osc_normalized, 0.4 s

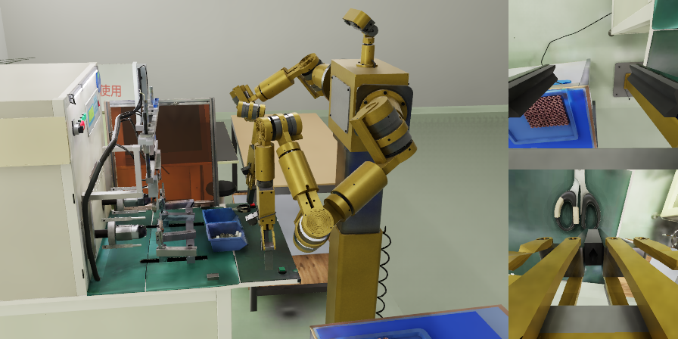R 316 -277 32, 12 -4 -99, 19 -98 6, 0. L 342 474 172, -3 -1 -100, -2 -100 1, 91. Camera 513 1776 917, -10 -93 -34, -99 10 0

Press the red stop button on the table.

[-0.003, 0.001, -0.023, 0.000, 0.000, 0.000, 1.00, 0.000, 0.000, 0.000, 0.000, 0.000, 0.000, -1.00]
